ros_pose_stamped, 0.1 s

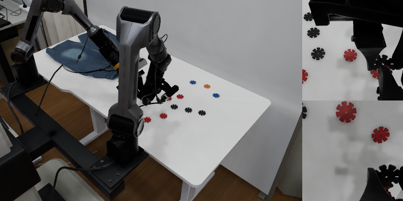R 243 -167 99, -4 23 -97, -100 -8 2, 31. L 238 -134 116, 4 -75 -66, -100 -7 2, 19. Camera -344 -717 794, 56 51 -66, 67 -74 0
right_pose: {position: {x: 0.2434, y: -0.1672, z: 0.0990}, orientation: {x: -0.729, y: 0.675, z: 0.093, w: 0.070}}
right_gripper: {position: 0.0306}
left_pose: {position: {x: 0.2377, y: -0.1337, z: 0.1162}, orientation: {x: 0.668, y: -0.619, z: 0.295, w: 0.290}}
left_gripper: {position: 0.0190}

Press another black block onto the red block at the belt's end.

right_pose: {position: {x: 0.2434, y: -0.1670, z: 0.0990}, orientation: {x: -0.729, y: 0.674, z: 0.093, w: 0.070}}
right_gripper: {position: 0.0000}
left_pose: {position: {x: 0.2410, y: -0.1355, z: 0.1123}, orientation: {x: 0.673, y: -0.616, z: 0.297, w: 0.281}}
left_gripper: {position: 0.0199}
